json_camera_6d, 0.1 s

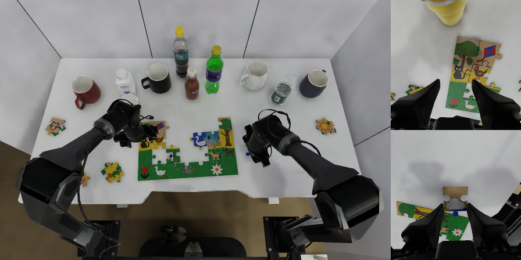R 202 76 837, 5 37 93, 35 86 -36, 49. L -196 42 856, -2 40 91, 97 -21 11, 68. Camera 850, 0 -40 -92
{"right": {"position": [0.202, 0.076, 0.837], "rotation": [0.936, -0.341, 0.087, 0.349, 0.864, -0.362], "gripper": 0.049}, "left": {"position": [-0.196, 0.042, 0.856], "rotation": [-0.239, -0.890, 0.389, 0.971, -0.212, 0.110], "gripper": 0.068}}

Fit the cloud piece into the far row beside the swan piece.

{"right": {"position": [0.171, 0.059, 0.846], "rotation": [0.833, -0.533, 0.151, 0.551, 0.767, -0.329], "gripper": 0.043}, "left": {"position": [-0.215, 0.059, 0.853], "rotation": [-0.298, -0.877, 0.375, 0.954, -0.271, 0.125], "gripper": 0.068}}
